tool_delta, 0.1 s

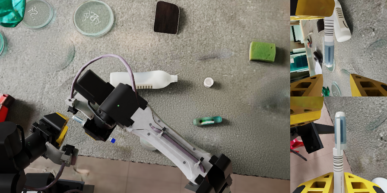R -133 835 145, -41 90 -14, 46 33 82, 10. L -218 836 157, 53 56 64, -24 82 -52, 32. Camera 1049, 0 96 27, 100 0 0

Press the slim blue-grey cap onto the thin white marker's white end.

R499528546490496494490 L515487488508505511501
